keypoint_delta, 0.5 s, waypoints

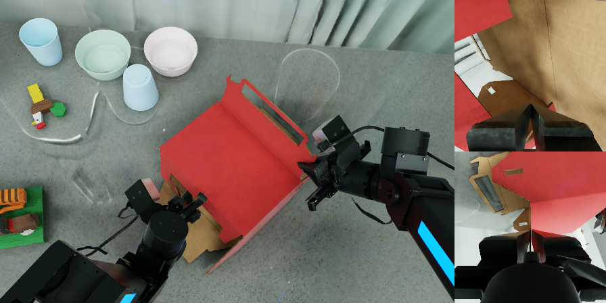R 196 688 282, -60 66 45, -71 -17 -69, 3. L -10 800 256, 27 53 81, -61 74 -28, 0. Camera 853, 8 91 40, 100 -8 0

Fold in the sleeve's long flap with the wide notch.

R500500500497499497504501504 L499503499498503500499503500
